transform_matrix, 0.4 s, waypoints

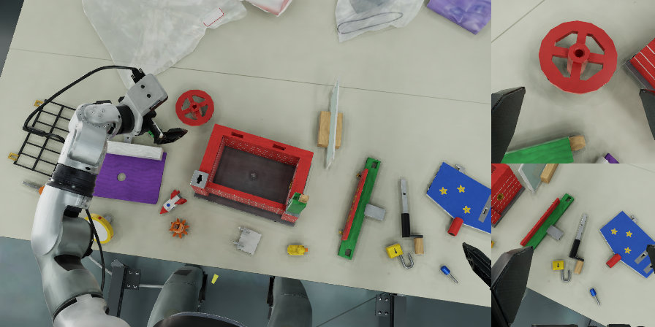R 240 -345 251, 61 31 -73, 45 -89 -1, 83. L 399 173 72, 46 -54 -71, -71 -70 7, 83. Camera 141 -16 837, 24 4 -97, 17 -98 0
right matrix: 0.652 0.450 0.610 0.240 0.324 -0.893 0.313 -0.345 0.686 -0.006 -0.728 0.251; gripper: 0.083
left matrix: 0.531 -0.715 0.455 0.399 -0.475 -0.696 -0.539 0.173 0.702 0.070 -0.709 0.072; gripper: 0.083

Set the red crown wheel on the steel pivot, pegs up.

right matrix: 0.651 0.450 0.611 0.240 0.324 -0.893 0.313 -0.345 0.687 -0.006 -0.727 0.251
left matrix: 0.463 -0.766 0.445 0.411 -0.536 -0.642 -0.548 0.158 0.706 0.015 -0.708 0.073
